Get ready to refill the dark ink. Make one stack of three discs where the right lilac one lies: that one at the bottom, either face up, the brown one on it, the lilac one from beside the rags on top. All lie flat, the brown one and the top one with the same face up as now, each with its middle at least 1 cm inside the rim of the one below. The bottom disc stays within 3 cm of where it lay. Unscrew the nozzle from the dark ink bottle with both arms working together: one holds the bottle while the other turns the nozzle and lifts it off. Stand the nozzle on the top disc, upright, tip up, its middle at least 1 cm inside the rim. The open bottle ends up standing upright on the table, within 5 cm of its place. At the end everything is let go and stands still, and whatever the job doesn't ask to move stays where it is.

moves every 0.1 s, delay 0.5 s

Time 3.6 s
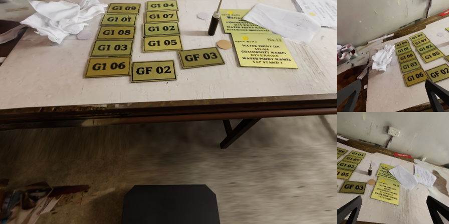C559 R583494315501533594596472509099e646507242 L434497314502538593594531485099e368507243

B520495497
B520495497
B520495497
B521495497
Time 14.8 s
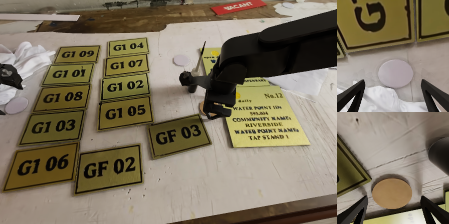C560 R534598310501600501525499597081e603512302 L387594315500600501493501400087e369522252

R499504497 L501504497
R499504497 L501503496
R500504496 L501503496
R500504497 L501503496
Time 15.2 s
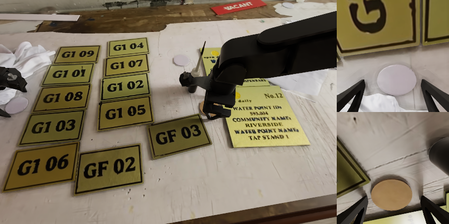C560 R534598311501600501525499597081e603512302 L387598315501600500493500400087e369523252

R500504496 L501503496
R500504497 L500503496
R500504497 L500503496
R500503497 L501503496
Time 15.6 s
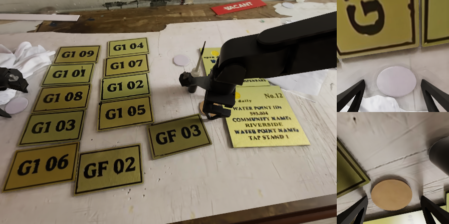C560 R534598311501600501526499597081e603513302 L387598315500600500492500400087e369522252

R500503497 L501503496
R500504497 L501502497
R499504497 L501502497
R499503497 L501502498
R500503497 L501502498
R500503497 L501501498
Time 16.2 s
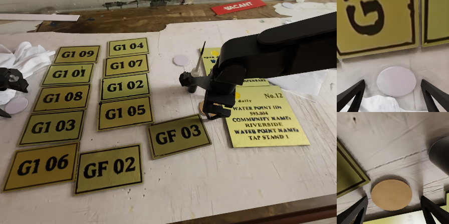C560 R534598311501600501526499597081e603513302 L387598314500600501492501400087e369522252

R500504497 L501501498
R500504497 L501501498
R500503497 L501501498
R501503497 L501501499
R500503497 L501501499
R500503497
R500503497 L500501499
R500503497 L501501499
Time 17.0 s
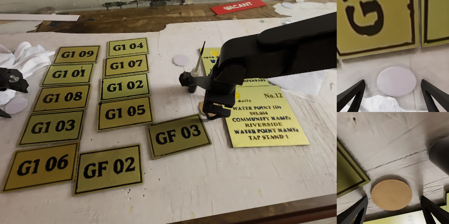C560 R534598311501600501526499597081e603513302 L387598314499600501492501400087e369522252

R500503497
R500503497499499500494
R500502497499499500494
R501502498499500500473 L501501499500501499463
R502502499500501500476 L501501499500501499463
R502502499500501500488 L500501501501500501477
R501502499499500500493 L499501501501499500493
R501502499499500500493 L499501501500499500493
R501502499500500500493 L499501501500499500492
R502500499 L500500501
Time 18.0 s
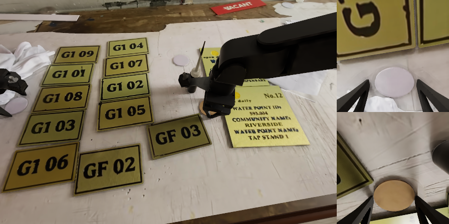C560 R534598310500600500525500597058e603513302 L388598313500600500491500400058e369521252

R502498499 L501498500
R503487497 L503496499
R505477496 L504493498e500489500
R506459495 L507489495e499485497
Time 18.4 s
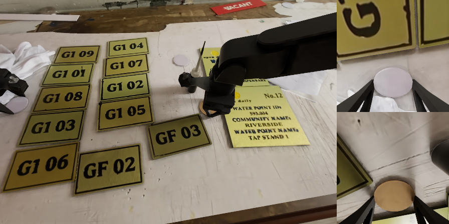C560 R534598310500600500525500597058e603513302 L388598314499600501491501400058e369521252

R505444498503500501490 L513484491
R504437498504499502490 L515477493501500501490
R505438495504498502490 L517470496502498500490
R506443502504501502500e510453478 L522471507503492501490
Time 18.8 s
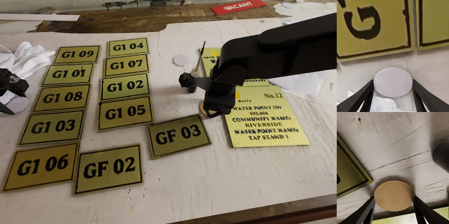C560 R535597308501600498525502597058e604511301 L389598313500600500492500400058e369520252

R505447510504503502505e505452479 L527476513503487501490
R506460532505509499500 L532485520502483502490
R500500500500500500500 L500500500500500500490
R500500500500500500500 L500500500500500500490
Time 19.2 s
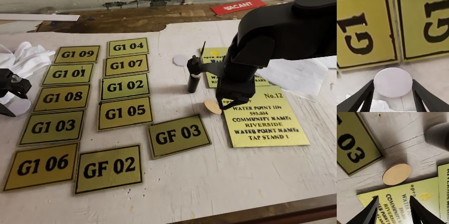C560 R538578305502600496526503596045e609501295 L396592309501600498494498400058e369516252

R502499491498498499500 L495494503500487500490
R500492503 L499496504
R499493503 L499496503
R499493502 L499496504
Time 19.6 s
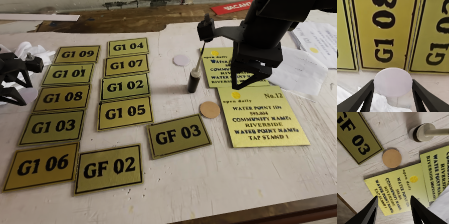C560 R540565311499600500533500594049e611490290 L406588313500600500504500400057e370514254

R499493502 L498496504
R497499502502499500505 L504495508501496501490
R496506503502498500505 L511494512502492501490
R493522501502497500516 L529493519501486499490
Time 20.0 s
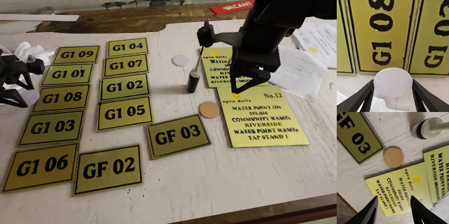C560 R540567307500600496531504595049e611491291 L404588313501600498517498401057e370514254

R490537499502496500514e484514518 L541492523500481499490
R490548494499495500518e482524521 L548491528501481500490
R493547494499496499512 L550490528501480500490
R495539496499498499509 L550489527501479500490e523489539
R497533496 L551488528502479499490e527485541
R498524498e500528506 L548487529502480501490
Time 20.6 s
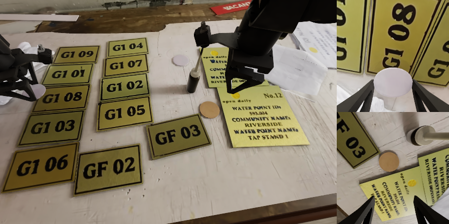C560 R537574310499600502527498596066e608494294 L411586320499600498541499409057e373514260

R500520498e504528502 L548491527501479500490
R497515497498501502500 L546493525500479500490
R501508502 L545491527500479499490e540486538
R501506502 L531492523501484499490e533482527
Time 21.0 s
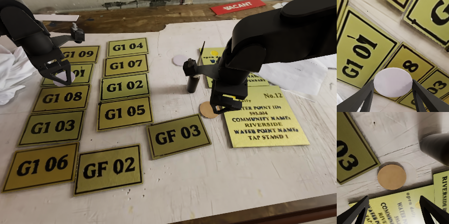C560 R535589309499600503523498597079e604503300 L430584332498600499571501429057e381513275

R501507500 L514490520503491503490
R501507498e504512499 L503494510501494500490
R501505500e505512498 L498499504500497500490
R500503499 L498499502e503490501
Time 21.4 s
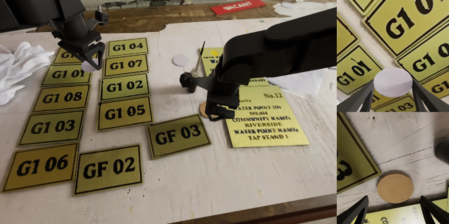C560 R534595308500600502523498597079e603509301 L450582341500600497590498456057e393511290

L498499502e503490501
L497495504
L499495504
L500496504
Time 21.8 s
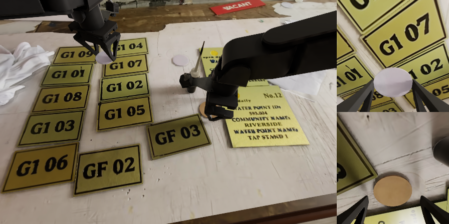C560 R534597308500600502523499597079e603511301 L454580345498600500593502463057e401507296

L500497503
L500498502
hold
hold
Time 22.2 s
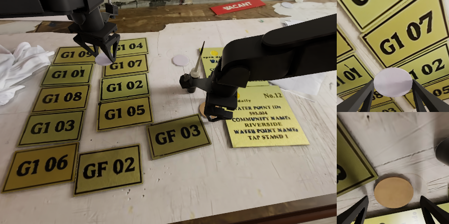C560 R534597308499600502523499597079e604512301 L453581345498600499593502463057e401506296

hold
hold
hold
hold
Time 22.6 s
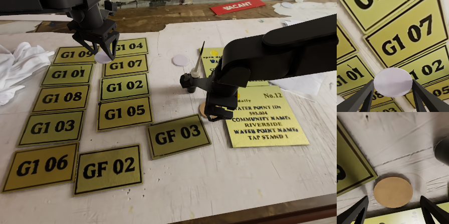C560 R534597308499600502523499597079e604513301 L453580346498600500593502464057e401505296

R500502500
R500503500
R500504499
R500503499
R500503499
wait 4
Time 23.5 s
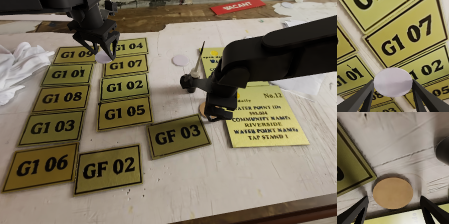C560 R534597308499600502523499597079e604513301 L453580346498600500593502464057e402505296

R500502499
R500504499
R500504499
R500503499
R501503499
R501504499
R501503499
R501503499
R501503499
R501503499
R501503499
R501503499
R501503499
R501503499
R501503499
R500500499
R500496499
R497497499499500500500
R493497501499501500500
R494500500
R494503501
R497502500
R498502499
R498502499
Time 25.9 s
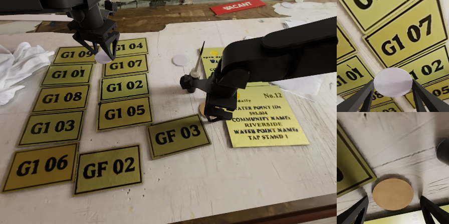C560 R534598308500600501525499597079e604514301 L453580346498600500593502464057e402505296

R498502499
R498502499
R498502499
R498502499
R498502499
R498502499
R498502499
R498502499
R498502499
R498502499
R496500500
R495497500
R494497501
R494498501
R495501501
R497503500
R497502500500499500471
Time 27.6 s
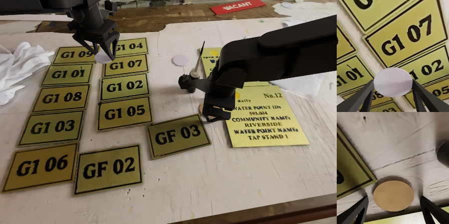C560 R533598309501600501525499597079e603514302 L453580346498600500593502464057e402505296

R497502499499500500471
R498502500500500500483
R500502500500500500493
R500502499499500500493
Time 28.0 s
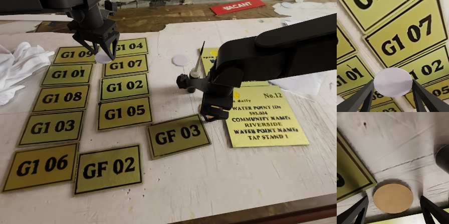C560 R532598309500600501525499597079e602514303 L453580346498600500593502464057e402505296

R500502499499500500493
R500497500
R500493500
R500489501
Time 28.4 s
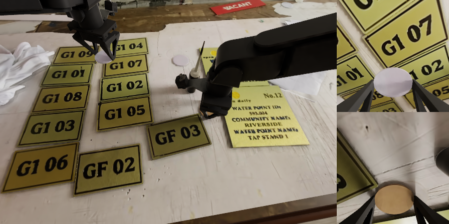C560 R532598309500600500524500597058e601514303 L453580346498600500593502464057e402505296

R500486500
R500483500
R500480501
R500482502503499501490
R501487503503499501490
R501490501
R501491502502500500504
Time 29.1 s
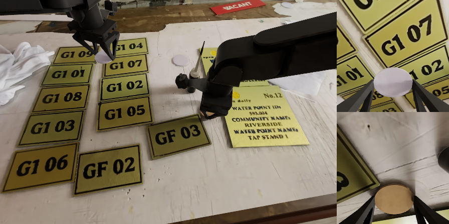C560 R532597308501600498525502597058e602514303 L453580346498600500593502464057e402505296

R500491502
R500491502502499501490
R500493502
R501496502
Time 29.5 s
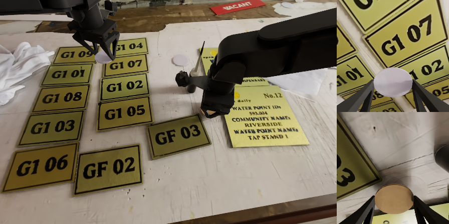C560 R532595308500600498525501597058e602512302 L453580346498600500593502464057e402505296

R500498501500500500504
hold
R499499500500500500490
hold
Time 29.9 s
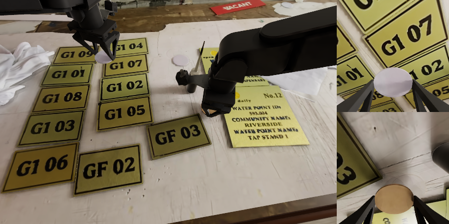C560 R532593308500600500525500597058e602511302 L453580346498600500593502464057e402505296

hold
R501494499500500500504
R502489499
R504474498501500500490
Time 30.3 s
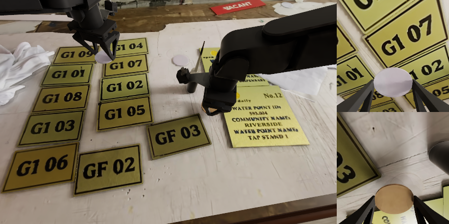C560 R532592308500600500525500597058e603511302 L453580346498600500593502464057e402505296

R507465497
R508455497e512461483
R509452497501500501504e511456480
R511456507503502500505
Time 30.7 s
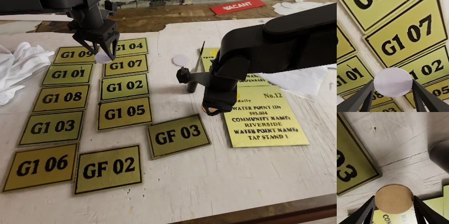C560 R532590308500600500524500597058e604508301 L453580346498600500593502464057e402505296

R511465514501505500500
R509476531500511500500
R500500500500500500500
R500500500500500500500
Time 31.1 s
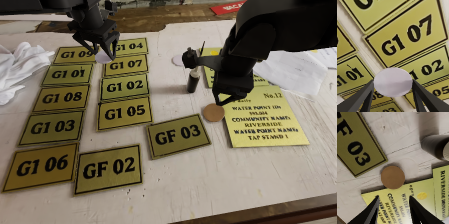C560 R534573306499600500524500597047e607498296 L453580346498600500593502464057e402505296

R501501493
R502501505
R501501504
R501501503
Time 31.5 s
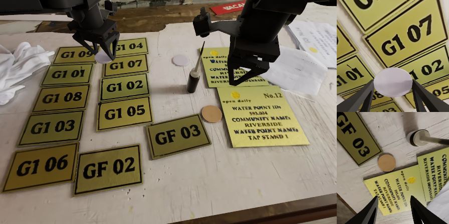C560 R537563312499600501531500595049e610490291 L453580346498600500593502464057e402505296

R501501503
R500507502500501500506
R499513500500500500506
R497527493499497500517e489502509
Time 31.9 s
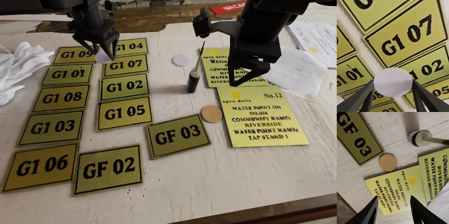C560 R537563309500600499528501596049e610490291 L453580346498600500593502464057e402505296

R496541487498496499515e486509515
R498546484498495496519
R494546482497495499512
R496544485496496499508
R497538488496497499500
R498528493497499499500e497528509
